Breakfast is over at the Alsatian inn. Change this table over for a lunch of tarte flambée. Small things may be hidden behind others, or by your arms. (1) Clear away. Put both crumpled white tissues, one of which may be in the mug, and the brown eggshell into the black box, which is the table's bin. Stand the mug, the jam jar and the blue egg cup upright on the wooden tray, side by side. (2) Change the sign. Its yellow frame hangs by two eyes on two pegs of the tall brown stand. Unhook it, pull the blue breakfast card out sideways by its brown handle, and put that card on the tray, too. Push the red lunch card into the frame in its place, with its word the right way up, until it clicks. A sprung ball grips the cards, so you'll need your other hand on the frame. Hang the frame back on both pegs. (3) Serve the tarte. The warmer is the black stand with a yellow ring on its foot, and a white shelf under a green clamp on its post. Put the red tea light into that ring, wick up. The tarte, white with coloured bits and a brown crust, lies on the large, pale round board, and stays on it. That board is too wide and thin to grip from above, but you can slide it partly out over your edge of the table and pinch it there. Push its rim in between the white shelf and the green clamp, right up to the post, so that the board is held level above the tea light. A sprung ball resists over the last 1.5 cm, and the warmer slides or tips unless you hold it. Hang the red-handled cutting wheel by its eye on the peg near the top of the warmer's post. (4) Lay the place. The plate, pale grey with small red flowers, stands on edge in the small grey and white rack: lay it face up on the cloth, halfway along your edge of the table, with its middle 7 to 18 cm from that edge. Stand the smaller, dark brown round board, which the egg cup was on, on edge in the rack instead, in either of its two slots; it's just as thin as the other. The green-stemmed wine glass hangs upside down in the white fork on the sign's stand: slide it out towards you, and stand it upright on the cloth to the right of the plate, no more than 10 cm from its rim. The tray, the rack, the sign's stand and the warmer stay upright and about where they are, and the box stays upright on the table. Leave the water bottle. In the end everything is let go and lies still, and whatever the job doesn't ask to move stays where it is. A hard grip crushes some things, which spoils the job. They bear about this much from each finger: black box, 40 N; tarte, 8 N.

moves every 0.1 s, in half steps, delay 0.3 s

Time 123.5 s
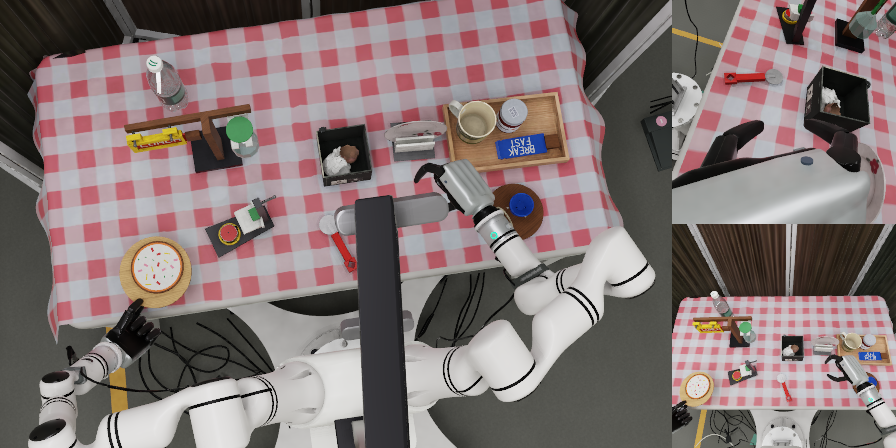C580 R531906339423563487468481593039e609834298 L397933290545500589501600500005e389832224

R368502515478470500500 L528494539500538500499
R369510511481476503500 L524494542500538500499
R371528497482488513500 L525496543500540498499
R372536491482498521500 L527496545500540498499
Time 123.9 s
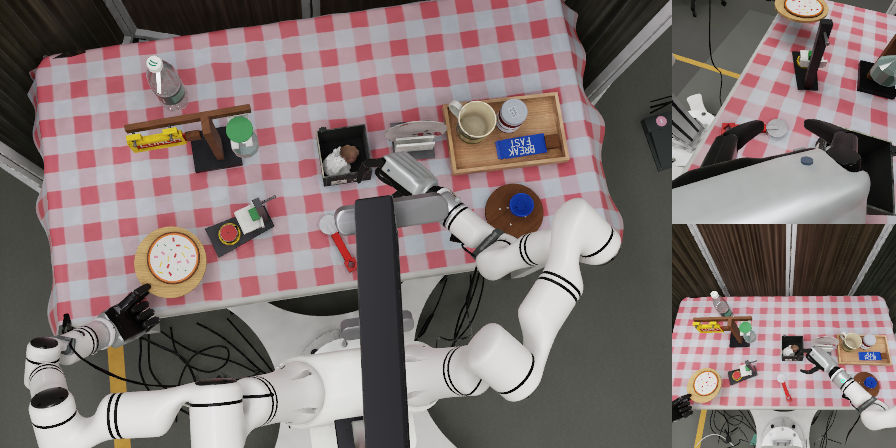C580 R504906342426556462452496587039e595836309 L402931297567500574500600501005e388835237

R386544481482506525500 L531498546500534498499
R395542483486510526500 L535502544500530498499
R417536485488510522500 L541510533500518498499
R431530487491508519500 L544516525498508500499
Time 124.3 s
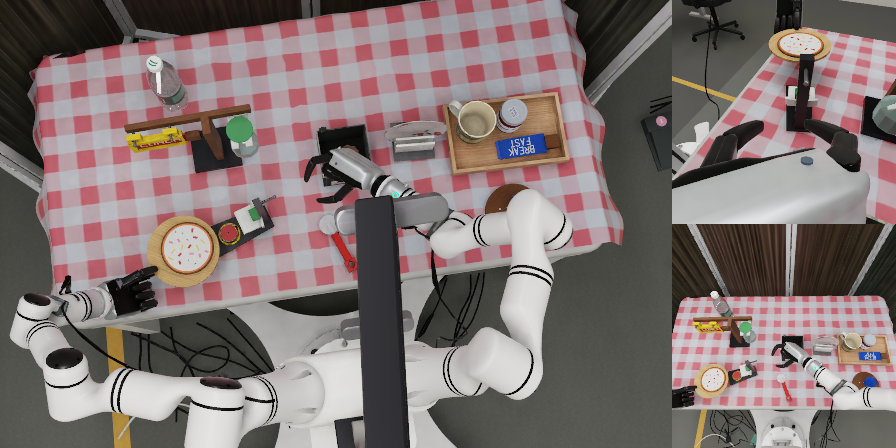C580 R481912341422542453449500586039e581845313 L405930305583499556500600501005e389840250

R461514494494504511500 L527512510
R487504496 L510504504
hold
hold
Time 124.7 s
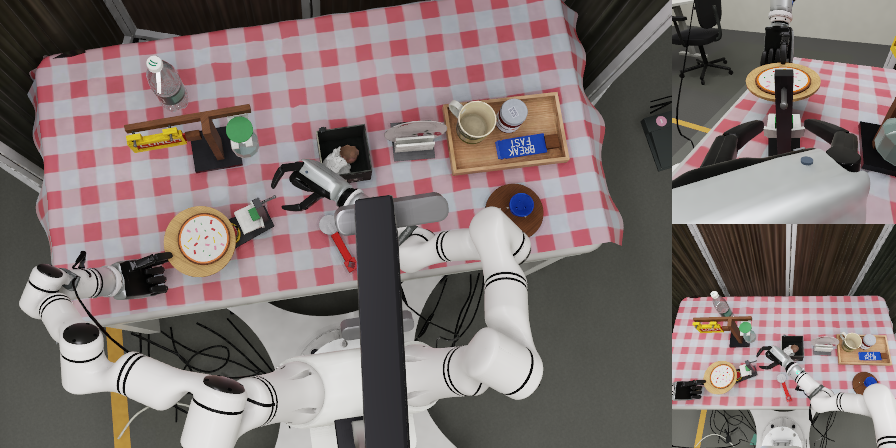C580 R465919338414525455454501589039e569861309 L413932311589499546501600500005e393844259

hold
R485504493 L505504505
R470510487502502498500 L508506511502502500499
R463512478 L514506512
R465510478 L516506511
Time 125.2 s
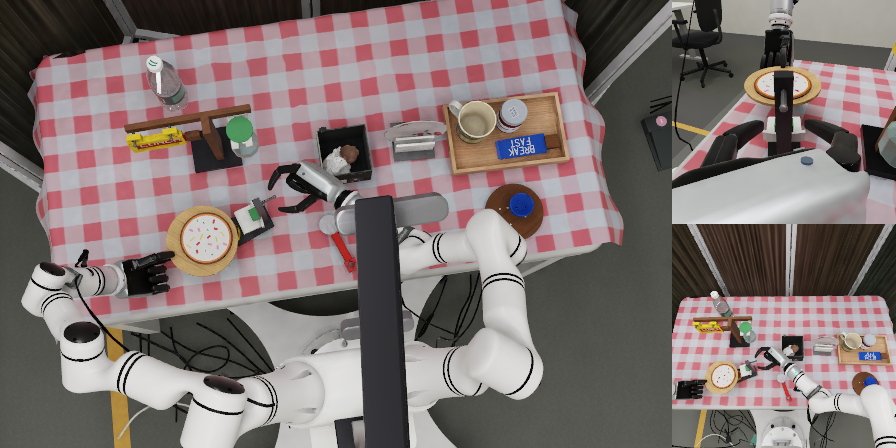C580 R465919339414526456454500589039e567862308 L413932311589499546500600500005e393844259

R472508485 L517504509
R476508488 L513502508
R485504493 L510500504
R495502495
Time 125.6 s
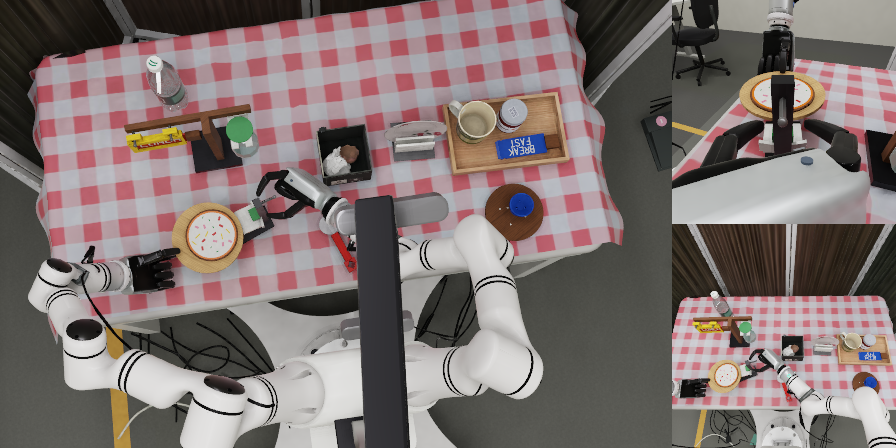C580 R458921335414527457455500589039e562865306 L416933314589499545500600501005e394844261

hold
hold
hold
R500500500500500500460
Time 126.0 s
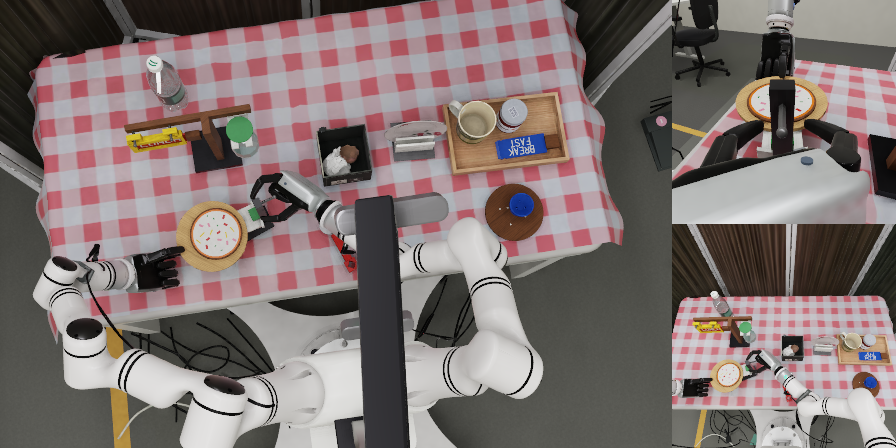C580 R456922334414526457455500589039e560866306 L417934314589499545501600501005e394844261

R500500500500500500460
R500500500500500500486
R500500500500500500485
R500500500500500500485
hold
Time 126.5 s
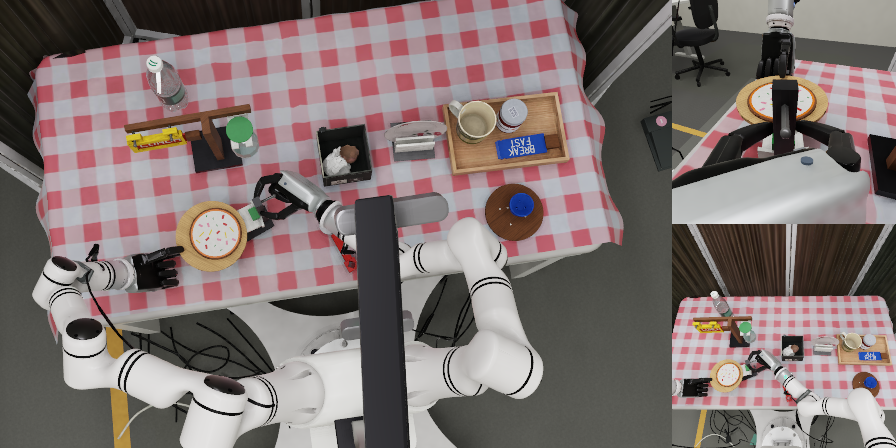C580 R456922334414526457455500589019e560866306 L417934314589499545500600501005e394844261

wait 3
L508502503
L515504507500498500499
L519502509
L517500509
L513500508
L513500506
L513500506
